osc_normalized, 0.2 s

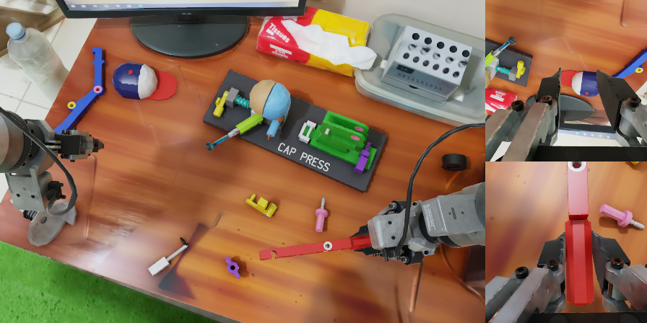R 396 -139 91, -19 44 -88, 90 44 3, 20. L 385 292 208, 37 -8 -93, -19 97 -16, 30. Camera 240 4 842, 29 10 -95, 32 -95 0

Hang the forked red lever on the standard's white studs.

[0.062, -0.055, 0.057, -0.014, -0.221, -0.040, 1.00, 0.000, 0.000, 0.000, 0.000, 0.000, 0.000, 0.32]
